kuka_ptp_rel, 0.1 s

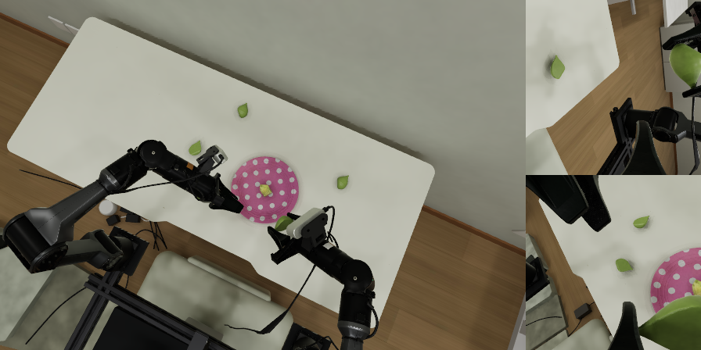R joints 12 81 -57 62 61 -69, 271 -81 327, 14 82 -55, 82 -41 -40, 55. L joints -17 86 -65 -65 67 19, 263 41 344, -2 -88 -47, -20 -46 87, 46. Camera 234 -54 1097, 16 8 -98, 46 -89 0

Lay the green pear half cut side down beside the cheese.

R: PTP_REL {A1 1.55, A2 -0.19, A3 -0.17, A4 4.51, A5 1.10, A6 -5.50}
R: GRIP(49.0)
L: PTP_REL {A1 0.64, A2 -2.54, A3 2.07, A4 -3.65, A5 0.13, A6 -3.81}
L: GRIP(46.9)
